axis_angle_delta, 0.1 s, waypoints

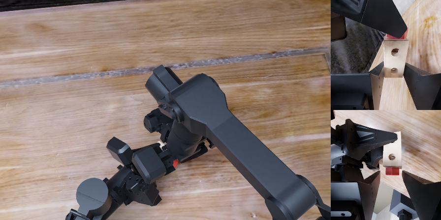R 294 -33 129, -21 20 -96, 41 -87 -27, 40. L 336 -3 91, 63 -76 -14, -53 -30 -79, 25. Camera 157 -4 766, 38 -4 -92, -11 -99 -1

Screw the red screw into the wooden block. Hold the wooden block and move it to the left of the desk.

right position: 0.2 0.0 0.5; rotation: -0.28 -0.46 0.84 5.5; gripper: 4.4
left position: -0.4 -0.2 -0.3; rotation: -0.65 0.75 0.09 9.8; gripper: 0.0
